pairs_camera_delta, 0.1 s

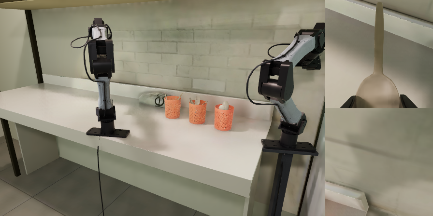R 607 -185 1045, 16 23 96, 98 6 -18, 98. L -315 -287 1281, -6 27 96, 100 5 5, 31. Camera 478, -1 -94 -33

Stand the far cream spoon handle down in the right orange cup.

R: position x=+0 y=+0 z=+0 grip=+1 | L: position x=+45 y=-4 z=-62 rotation rx=-4.1 ry=+8.3 rz=+3.9 grip=-31
